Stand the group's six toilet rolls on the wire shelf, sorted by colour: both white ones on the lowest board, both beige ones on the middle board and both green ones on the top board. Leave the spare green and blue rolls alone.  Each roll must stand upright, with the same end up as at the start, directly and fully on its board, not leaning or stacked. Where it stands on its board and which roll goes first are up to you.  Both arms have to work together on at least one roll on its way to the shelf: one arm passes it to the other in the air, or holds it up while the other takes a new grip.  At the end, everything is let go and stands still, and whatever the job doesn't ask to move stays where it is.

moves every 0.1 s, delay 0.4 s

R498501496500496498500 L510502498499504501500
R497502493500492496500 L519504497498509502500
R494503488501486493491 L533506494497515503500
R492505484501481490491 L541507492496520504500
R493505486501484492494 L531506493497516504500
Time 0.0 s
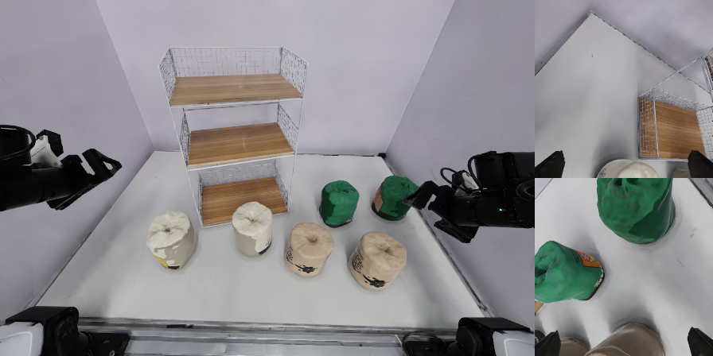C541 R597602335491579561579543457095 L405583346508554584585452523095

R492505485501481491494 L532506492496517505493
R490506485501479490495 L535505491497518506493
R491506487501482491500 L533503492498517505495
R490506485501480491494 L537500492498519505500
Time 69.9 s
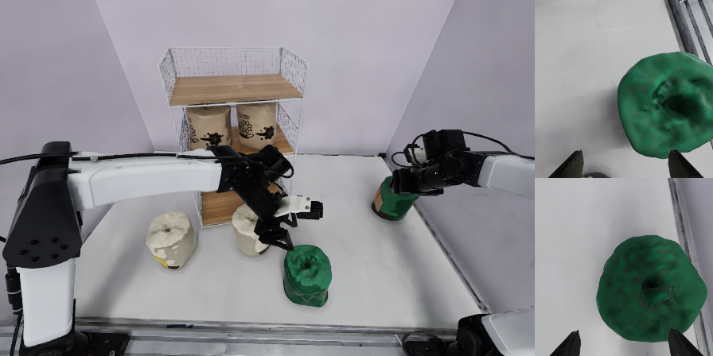C541 R604609366510580559599496490066 L518613323558580484475498403066

R496496501
R497496501
R498496501
R498497501
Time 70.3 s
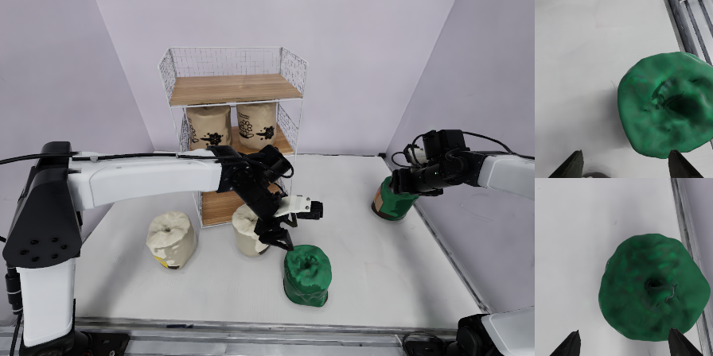C541 R603609366508580559599497490066 L518613323558580484475498403066

R499497501
R500497501
R500497501
R500497501
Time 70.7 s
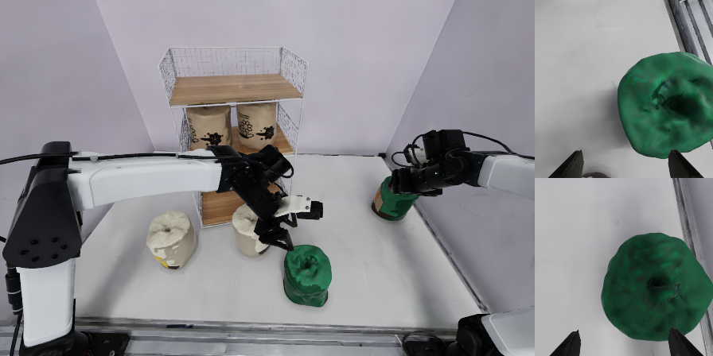C541 R603609366508580559599499489066 L518613323558580484475498403066

R500498501
hold
hold
hold
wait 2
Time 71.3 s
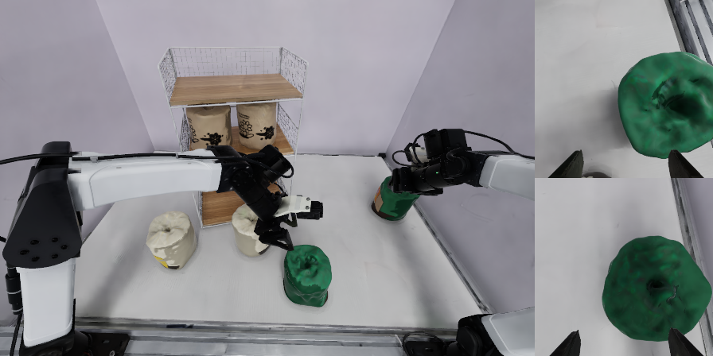C541 R603608366507579560599499489066 L518613323558580484476498403066

R500503507499500495505 L507500496495499500500
R500505515498500490505 L514500493490498501500
R499506524498500485505 L522501489484497501500
R500508531497500481500 L525505483479497502500
R504512525498501483500 L518512478480498503500
R507515519499501486500 L513516476483499503500
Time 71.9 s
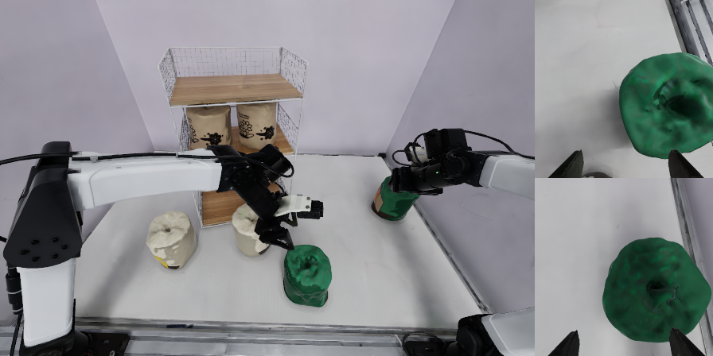C541 R603608367508579561599498489069 L519612323558580485476499403066

R509520511499502490500 L506521479487500502500
R507524509499501492500 L504523484490501501500
R506528507498501494500 L505525486493501500500
R506531505497500495500 L505528487494501501500
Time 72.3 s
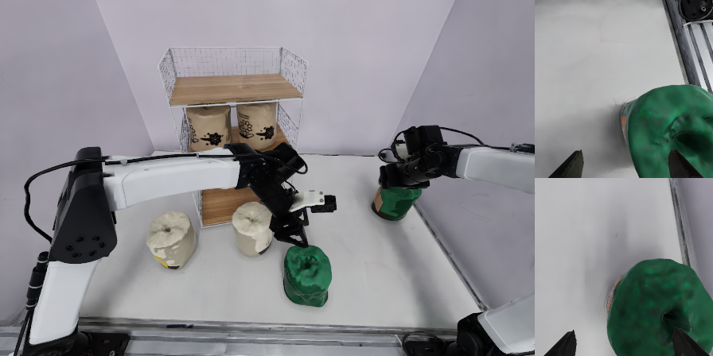C541 R601611374516579559599487490072 L527613323559578478480488403066

R506530505497500496500 L507528486494501501500
R506528505498500496500 L508526487495502500500
R506523503498500496500 L506521489496501500500
R505519500497500496500 L502518491496501500500
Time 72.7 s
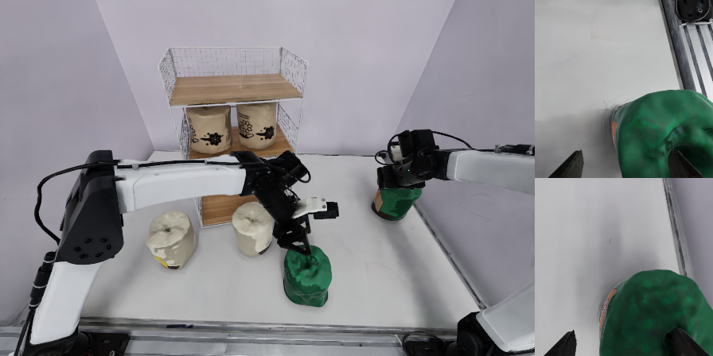C541 R602615377520577560598483489072 L528618321558577475482483403066

R505514499497501496495 L501515491496501501495
R505513498497501497495 L500514491496501501495
R506514497496501497493 L500513491496501501493
R506514497496501497493 L499513492496501502493
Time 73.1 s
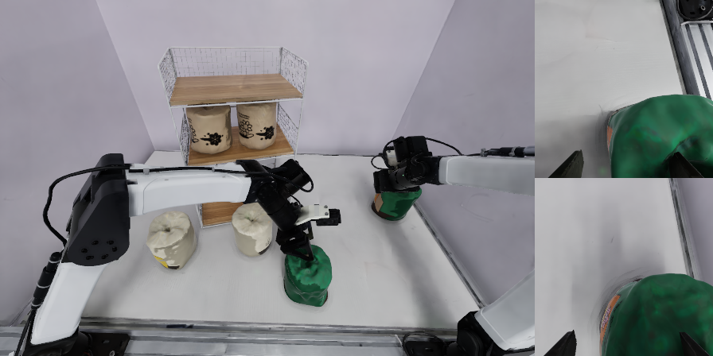C541 R602619379520577561598482490072 L530621320559577474481482404066

R504513497496500497493 L499512492497501502493
R503510497497500498493 L499511494498501502493
R502507497498500499493 L498510496499501502493
R501507496498500500493 L498509497499500502493
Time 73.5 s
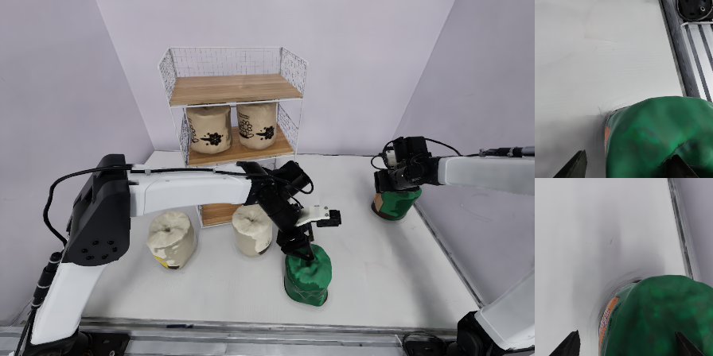C541 R602620380521576561598481490065 L530622319559576473481481404059

R499506497498500501493 L498508499500500502493
R498505497497500501493 L498508500501500502493
R498505497497500501493 L498508501501500503493
R497504497498499502493 L498508502501500503493
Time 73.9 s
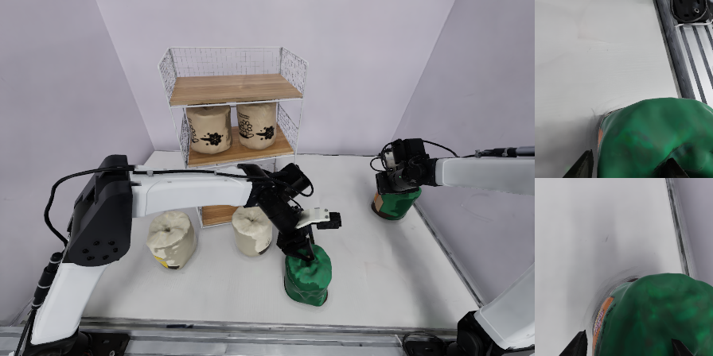C541 R603621380524576560597478490055 L531623318559575470480478405049

R497504497498499502493 L497508502502500503493
R498504497498500501493 L497508502502500503493
R498504497498500501493 L497508502502500503495
R498503497498500501493 L497508502502500503506
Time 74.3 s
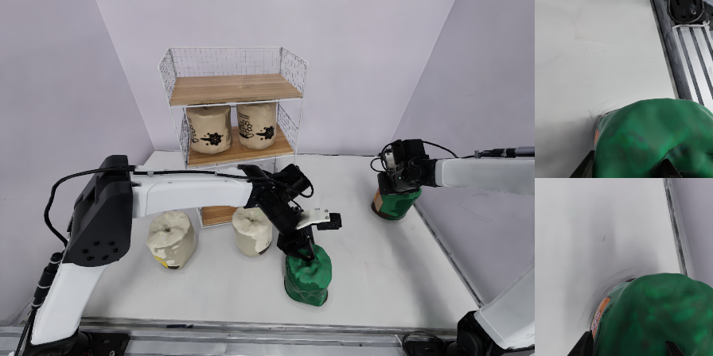C541 R604621380525576560597477489046 L531623317560574469480477405043

R499503497498500501493 L497508503502500503500
R499503497498500501495 L497508502502500503500
R499503497498500501495 L497508502502500503500
R498493497498500501506 L497498502502500503500
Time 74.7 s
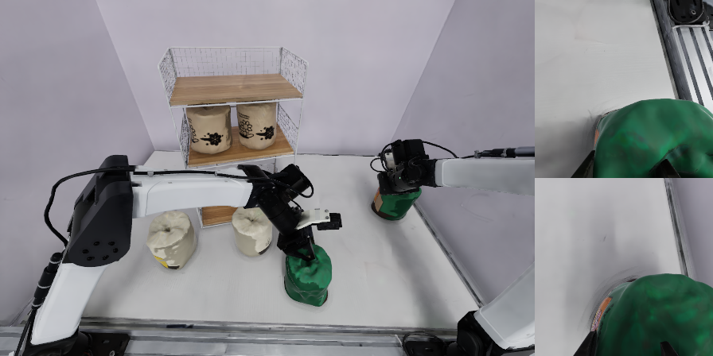C541 R604621380524576560597477489040 L531623317560574469480477405042

R498484497 L497489502502500503500
R499474497 L497478502502500503500
R500464498 L497469502
R502465501 L497469502
